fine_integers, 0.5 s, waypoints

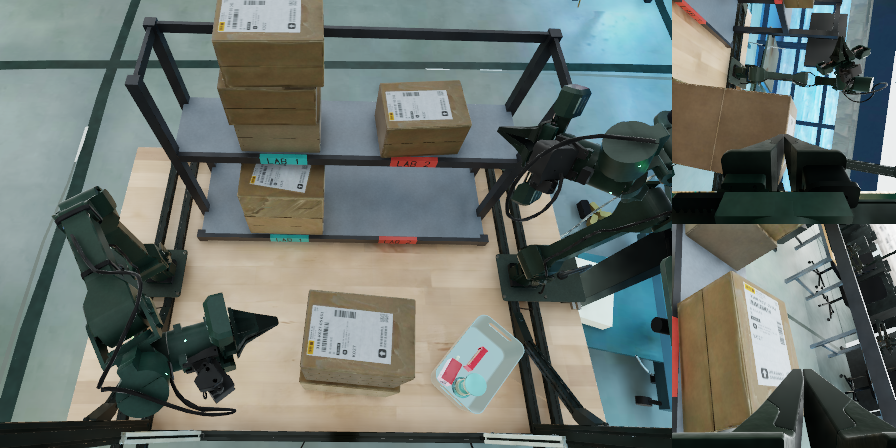R 94 -247 495, 65 70 -30, 53 -15 83, 0. L -200 129 398, 33 -93 -19, 13 -15 98, 0. Camera -331 45 1028, 43 -2 -90, 0 -100 3
9391,-24663,49549,14281,19512,17681,0,-20008,12947,39789,17229,3632,1908,0

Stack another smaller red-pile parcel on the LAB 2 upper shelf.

-5797,-13980,44313,17402,22147,19454,0,-20008,12947,39789,17229,3632,1908,0
